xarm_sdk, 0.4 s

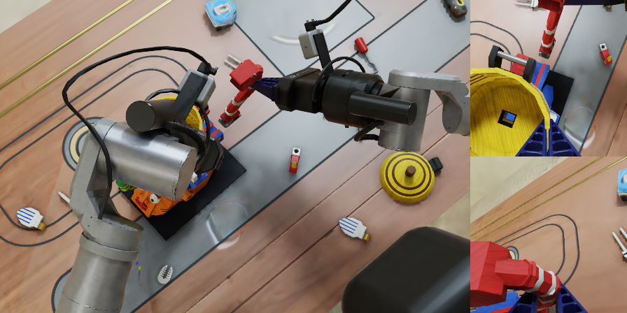R 524 -173 154, 84 35 -41, 4 -80 -59, 18. L 470 -7 241, 22 -46 -86, -90 -43 0, 4. Camera 142 183 1201, 26 -21 -94, -63 -78 0
right.set_servo_cartesian([523.8, -173.3, 154.4, -124.6, -43.9, -42.1])
right.set_gripper_position(148)
left.set_servo_cartesian([470.3, -7.2, 241.5, -179.8, -30.6, -64.6])
left.set_gripper_position(35)

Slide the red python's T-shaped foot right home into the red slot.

right.set_servo_cartesian([525.3, -167.0, 155.1, -124.9, -44.7, -42.0])
right.set_gripper_position(0)
left.set_servo_cartesian([470.3, -7.1, 241.6, -179.8, -30.5, -64.5])
left.set_gripper_position(0)
